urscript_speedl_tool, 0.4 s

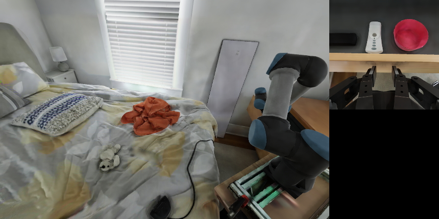R 936 699 946, 49 86 -10, -20 0 -98, 30. Camera 695, 2 56 83, 100 -3 0

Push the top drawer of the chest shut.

speedl(in_tool([0.125, -0.001, 0.079, 0.00, 0.00, 0.00]), a=5)
rq_move(166)
